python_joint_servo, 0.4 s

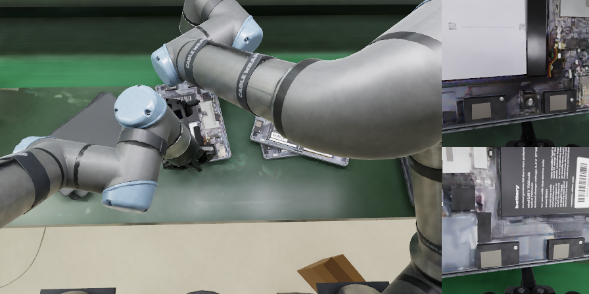R joints -53 -129 -83 -50 103 -151, 626 83 34, -4 26 -97, -16 95 26, 0. L joints -100 -93 -138 -35 76 -21, 350 40 34, 4 -25 -97, 16 -95 26, 0. Camera 80 -4 747, 41 -2 -91, -2 -100 1
right.servo_j([-0.917, -2.260, -1.451, -0.869, 1.796, -2.642])
right.gripper.move(0.000)
left.servo_j([-1.751, -1.626, -2.402, -0.604, 1.327, -0.359])
left.gripper.move(0.000)

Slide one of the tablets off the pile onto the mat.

right.servo_j([-0.916, -2.268, -1.457, -0.865, 1.800, -2.646])
left.servo_j([-1.752, -1.640, -2.409, -0.573, 1.330, -0.364])
